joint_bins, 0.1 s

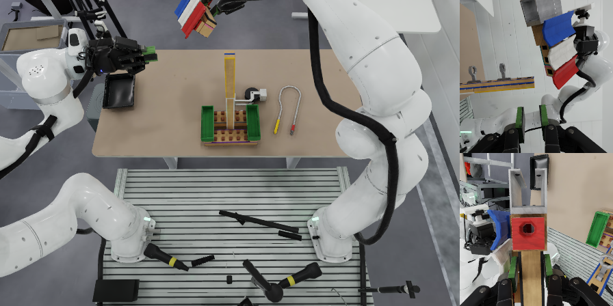R joints 29 10 2 -68 41 99 24, 485 70 516, -7 72 -69, 14 -68 -72, 32. L joints -39 -50 35 -146 -67 121 13, 390 228 451, 19 -98 -3, -3 -4 100, 20. Camera -192 -1 1043, 41 1 -91, 0 -100 -1

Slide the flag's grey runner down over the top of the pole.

131 126 128 133 116 121 137 2 127 127 129 128 128 128 129 62
